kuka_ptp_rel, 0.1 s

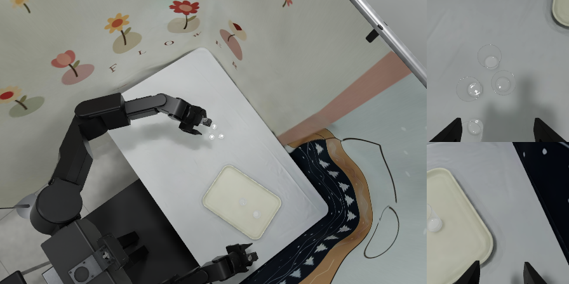R joints 3 3 -7 -117 -1 -10 64, 395 -285 90, 75 -18 -64, -26 -96 -3, 35. L joints 48 -42 -49 76 58 -36 -57, 522 215 114, 30 -46 -83, -85 -52 -2, 59. Camera 389 -47 1421, 10 14 -99, 81 -59 0

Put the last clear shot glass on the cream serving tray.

R: GRIP(36.0)
L: PTP_REL {A1 -0.14, A2 -0.22, A3 0.15, A4 -2.04, A5 -1.15, A6 -1.93, A7 1.83}
L: GRIP(59.7)
